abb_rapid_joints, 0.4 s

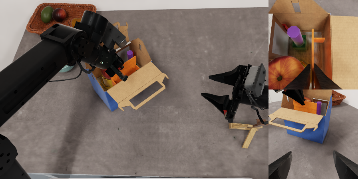R joints -2 64 42 -18 -56 -36, 293 -179 205, 46 80 -38, 87 -50 -1, 59. L joints -26 104 93 -48 12 23, 394 76 171, 33 -41 -85, -78 -62 -1, 3. Camera -1 1 710, 50 5 -87, 0 -100 -5
T_ROB_R: MoveAbsJ [-2.3,64.3,42.4,-18.4,-55.9,-35.6], vmax, fine, tool0;
T_ROB_R: g_MoveTo 59.3;
T_ROB_L: MoveAbsJ [-26.0,103.9,92.7,-48.5,12.5,23.1], vmax, fine, tool0;
T_ROB_L: g_MoveTo 2.9;

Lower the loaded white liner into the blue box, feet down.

T_ROB_R: g_MoveTo 59.6;
T_ROB_L: MoveAbsJ [-25.8,103.7,87.4,-42.6,12.7,23.4], vmax, fine, tool0;
T_ROB_L: g_MoveTo 0.0;
